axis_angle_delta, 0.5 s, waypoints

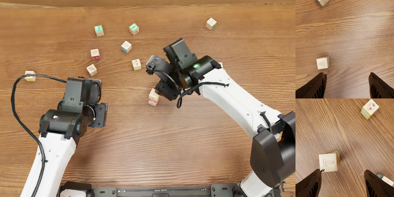R 350 -5 130, 22 37 -90, 86 -52 -1, 56. L 261 208 158, 40 -7 -91, -16 -99 0, 52. Camera 38 53 907, 32 -1 -95, -2 -100 0

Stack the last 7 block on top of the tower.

right position: 5.8 -9.9 -4.6; rotation: 0.02 -0.07 -1.00 31.9; gripper: 6.6
left position: 0.0 0.0 -0.1; rotation: 0.21 0.92 -0.34 0.1; gripper: 5.2
